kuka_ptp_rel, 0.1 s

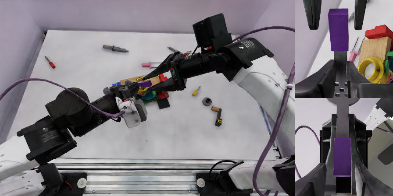R joints 25 88 87 -52 -52 81, 246 -17 316, -1 87 -50, -62 -40 -68, 29. L joints -53 59 43 9 -1 43, 247 23 288, 61 -78 -11, -63 -39 -67, 11. Camera -2 3 704, 46 -3 -89, 0 -100 3

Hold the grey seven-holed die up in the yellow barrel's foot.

R: PTP_REL {A1 0.04, A2 0.00, A3 0.09, A4 -0.08, A5 0.05, A6 0.04}
R: GRIP(30.0)
L: GRIP(0.0)
